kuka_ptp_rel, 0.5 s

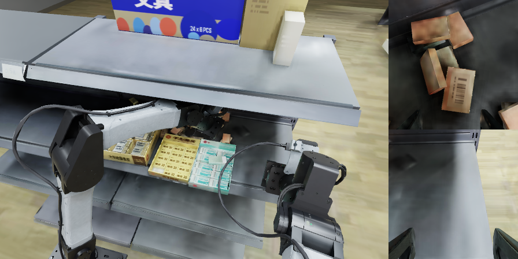R joints -8 42 41 -30 -5 -3, 276 -255 95, 86 -3 -52, -4 -100 0, 70. L joints -35 111 94 -34 -11 -8, 446 -37 34, 62 -19 -76, -36 -93 -6, 48. Camera -76 -99 557, 68 16 -72, 23 -97 0

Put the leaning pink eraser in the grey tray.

R: PTP_REL {A1 0.02, A2 -0.01, A3 -0.01, A4 0.03, A5 -0.17, A6 -0.09}
R: GRIP(70.1)
L: PTP_REL {A1 0.09, A2 3.15, A3 5.00, A4 -5.60, A5 -0.17, A6 0.11}
L: GRIP(48.1)
